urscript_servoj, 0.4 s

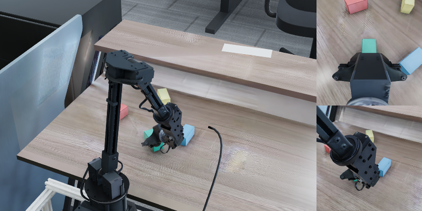R joints -23 8 54 78 46 -144, 257 11 26, 44 57 -70, 80 -59 2, 29. Camera -684 -483 901, 72 37 -58, 46 -89 0
servoj([-0.4031, 0.1470, 0.9457, 1.3633, 0.7968, -2.5167])
rq_move(111)

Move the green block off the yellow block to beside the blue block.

servoj([-0.4063, 0.1530, 0.9560, 1.3606, 0.7950, -2.5168])
rq_move(172)
